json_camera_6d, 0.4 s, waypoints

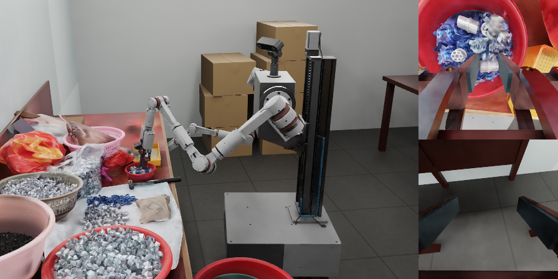R -350 129 2779, -77 59 22, 1 -34 94, 77. L -309 124 2084, -19 89 41, -40 -45 80, 27. Base. Head 32 38. Camera 880, 0 -94 -34
{"right": {"position": [-0.350, 0.129, 2.779], "rotation": [-0.633, -0.730, -0.257, 0.006, -0.337, 0.941], "gripper": 0.077}, "left": {"position": [-0.309, 0.124, 2.084], "rotation": [-0.896, 0.013, -0.443, -0.401, -0.449, 0.798], "gripper": 0.027}, "base": [0.000, 0.000, 0.000], "head": [0.558, 0.661]}

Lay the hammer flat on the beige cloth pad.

{"right": {"position": [-0.350, 0.129, 2.779], "rotation": [-0.631, -0.730, -0.262, 0.004, -0.342, 0.940], "gripper": 0.077}, "left": {"position": [-0.309, 0.124, 2.084], "rotation": [-0.896, 0.009, -0.444, -0.400, -0.448, 0.799], "gripper": 0.041}, "base": [0.000, 0.000, 0.000], "head": [0.555, 0.661]}
